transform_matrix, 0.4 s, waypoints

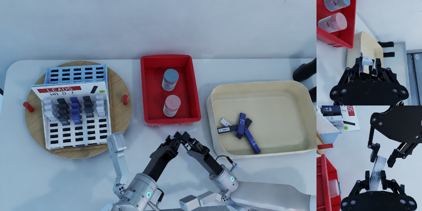R 471 57 170, 65 69 33, -23 -23 94, 21. L 461 95 195, 78 -53 -32, 5 -46 89, 29. Camera 300 203 868, 35 -10 -93, -3 -99 10
right matrix: -0.728 -0.230 0.646 0.471 0.686 -0.233 0.689 0.057 -0.008 0.945 0.327 0.170; gripper: 0.021
left matrix: 0.621 0.045 0.783 0.461 0.708 -0.461 -0.535 0.095 0.336 0.886 -0.318 0.195; gripper: 0.029

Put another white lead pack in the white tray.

right matrix: -0.729 -0.230 0.645 0.471 0.684 -0.232 0.691 0.057 -0.009 0.945 0.327 0.170; gripper: 0.010
left matrix: 0.619 0.046 0.784 0.461 0.710 -0.460 -0.533 0.095 0.336 0.886 -0.318 0.194; gripper: 0.010
